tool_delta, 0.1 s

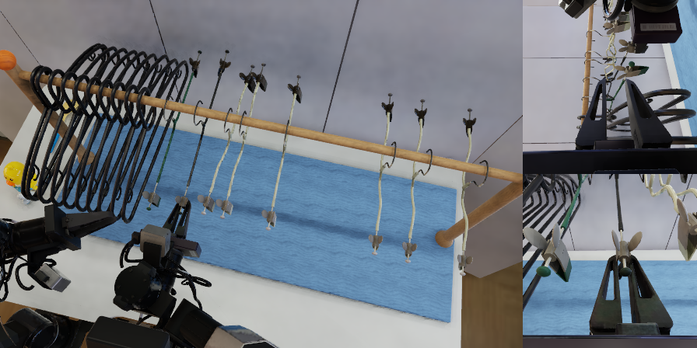R -145 735 272, 24 2 97, 97 0 -24, 12. L -269 689 234, 97 -1 25, 0 100 0, 21. Camera 982, 0 91 42, 100 0 0

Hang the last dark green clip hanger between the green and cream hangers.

R502500500500501500514 L500500500500500500501
